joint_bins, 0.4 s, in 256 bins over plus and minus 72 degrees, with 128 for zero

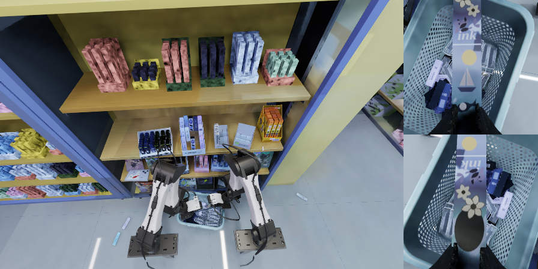R joints 18 140 36 20 -36 -81, 205 -63 277, -9 58 -81, 98 18 2, 15. L joints -25 140 21 49 25 51, 182 63 285, 11 -52 -84, -98 -18 -1, 15. Camera -103 1 1325, 63 -1 -78, -4 -100 -3

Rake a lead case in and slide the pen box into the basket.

128 128 128 129 128 128 0 128 127 129 127 128 128 120
